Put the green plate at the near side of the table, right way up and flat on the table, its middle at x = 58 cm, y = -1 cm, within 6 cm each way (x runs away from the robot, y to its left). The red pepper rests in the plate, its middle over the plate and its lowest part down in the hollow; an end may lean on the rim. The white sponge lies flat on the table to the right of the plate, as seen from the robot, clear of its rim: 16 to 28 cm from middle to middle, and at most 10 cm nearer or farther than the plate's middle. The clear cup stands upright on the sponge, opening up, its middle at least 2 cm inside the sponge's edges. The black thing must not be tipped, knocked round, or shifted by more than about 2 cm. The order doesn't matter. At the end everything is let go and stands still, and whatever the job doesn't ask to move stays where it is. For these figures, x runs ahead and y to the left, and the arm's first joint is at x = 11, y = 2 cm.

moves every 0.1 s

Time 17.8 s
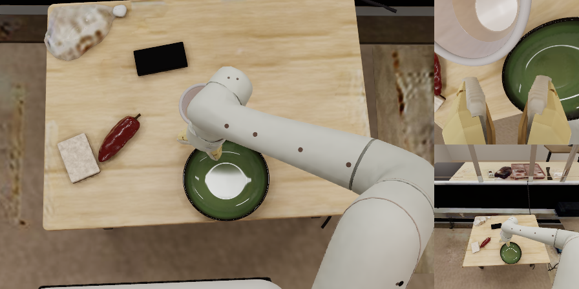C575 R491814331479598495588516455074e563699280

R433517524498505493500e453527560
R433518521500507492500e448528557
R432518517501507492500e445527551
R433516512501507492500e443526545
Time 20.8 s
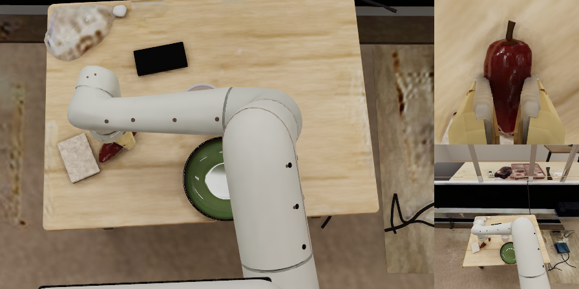C575 R447836341498600501578502438048e524723315

R500494500
R500488500
R500483500
R500483500
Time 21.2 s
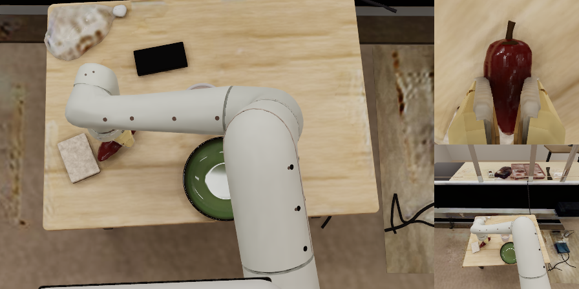C575 R447832341499600501578501438048e525721314

R500483500
R500489500
R500495500
R500498500
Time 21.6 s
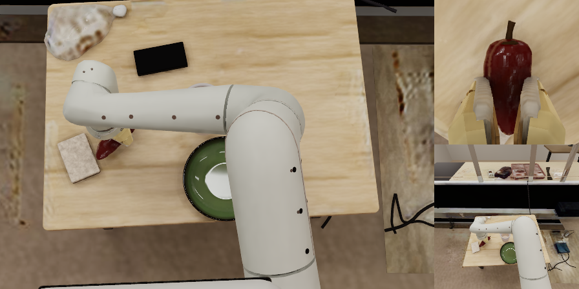C575 R447829341499600501578502438047e525719313

R500498500
hold
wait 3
R507496495500501500490e506493495
R524487483501503501490e523477483
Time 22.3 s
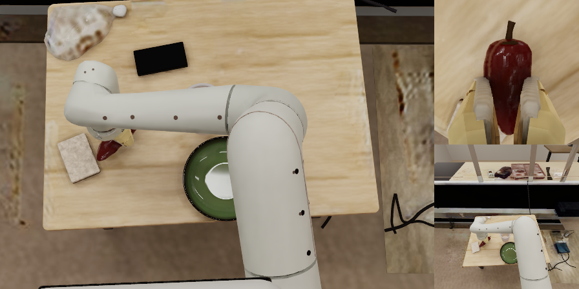C575 R449828339498600500578502437047e528716311

R546479469502505502490e540459468
R562477459501507501490e548449455
R563481459501508499490e542453454
R546489471501506498490e527468466
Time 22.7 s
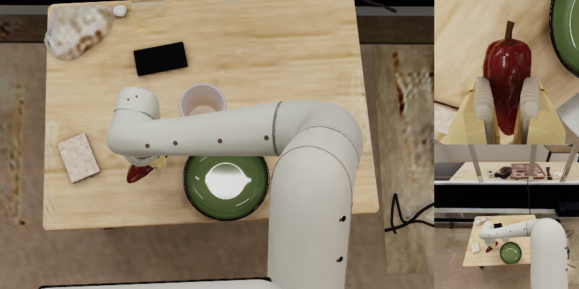C575 R469820324497600501572503430047e542700297

R521495488e512486484
R505499497
hold
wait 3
R511500500500502500490e508498494
